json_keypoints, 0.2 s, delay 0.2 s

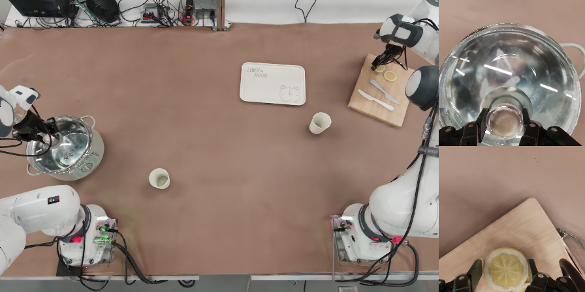R 711 -740 49, 0 1 -100, 52 -86 -1, 58. L 282 631 197, -3 0 -100, 38 -93 -1, 42. Camera -83 8 1068, 36 1 -93, 0 -100 -1
{"right": {"points": [711.1, -740.9, 169.2, 690.9, -706.5, 49.5, 731.4, -773.5, 49.0]}, "left": {"points": [285.9, 631.9, 316.5, 293.8, 602.7, 196.3, 270.3, 660.1, 196.8]}}

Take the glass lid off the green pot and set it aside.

{"right": {"points": [680.7, -669.7, 195.0, 667.6, -648.4, 75.0, 692.9, -691.5, 75.0]}, "left": {"points": [335.1, 607.8, 362.2, 342.7, 589.8, 242.2, 328.4, 627.2, 242.3]}}
